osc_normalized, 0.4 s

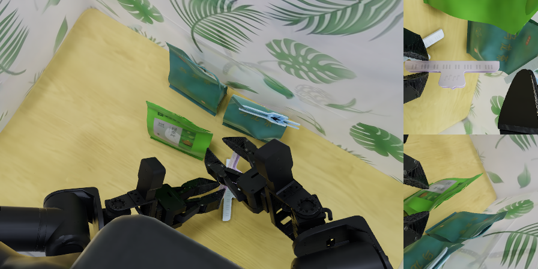R 272 60 225, 22 75 -63, 89 -41 -18, 36. L 208 13 103, 65 -54 -53, -23 -81 54, 19. Camera 163 31 987, 15 9 -98, 52 -85 0

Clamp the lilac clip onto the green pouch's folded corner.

[-0.167, -0.286, -0.123, 0.096, 0.113, -0.407, 0.24, -0.002, 0.001, -0.003, 0.005, 0.001, 0.000, 1.00]
